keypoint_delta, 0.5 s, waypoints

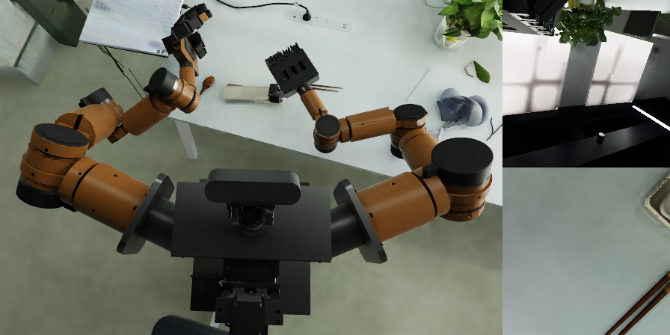R 96 1129 599, 0 100 0, -18 0 -98, 79, tips -94 -68 154, -125 -151 154, -99 -168 152, -38 -91 42, -19 -109 34. L -158 972 757, 80 -44 42, 9 77 63, 88, tips -96 65 156, -131 159 153, -106 178 150, -37 90 41, -19 109 34. Camera 1248, -1 97 24, 100 1 0

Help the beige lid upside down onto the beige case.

R513484500498500495500499504t500500500i499499500m500500500r500500500l500500500 L500500500500497497501503503t500500500i499501500m500500500r500500500l500500500
